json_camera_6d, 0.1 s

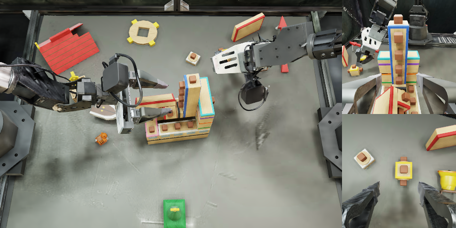R 155 -153 894, -17 -11 98, 95 -28 13, 53. L -14 -36 735, 96 -1 28, 12 92 -37, 52. Camera 839, 0 -38 -92
{"right": {"position": [0.155, -0.153, 0.894], "rotation": [-0.259, -0.954, -0.150, 0.951, -0.279, 0.133], "gripper": 0.053}, "left": {"position": [-0.014, -0.036, 0.735], "rotation": [0.257, -0.392, -0.883, 0.122, 0.920, -0.373], "gripper": 0.052}}

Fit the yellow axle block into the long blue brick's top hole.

{"right": {"position": [0.162, -0.157, 0.904], "rotation": [-0.251, -0.957, -0.146, 0.956, -0.268, 0.117], "gripper": 0.054}, "left": {"position": [-0.006, -0.036, 0.737], "rotation": [0.250, -0.396, -0.883, 0.128, 0.918, -0.376], "gripper": 0.052}}
